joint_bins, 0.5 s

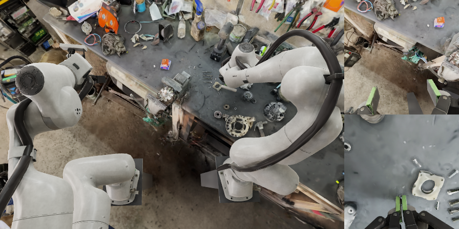R joints -39 27 35 -132 -32 150 -142, 517 -318 20, -1 0 -100, 27 96 -1, 5. L joints 5 -63 5 -160 0 127 11, 354 354 401, 50 -1 -87, -2 -100 0, 87. Camera -45 32 1088, 33 0 -94, -3 -100 -1

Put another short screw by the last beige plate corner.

129 131 126 129 125 130 130 58 128 128 128 128 128 128 128 255
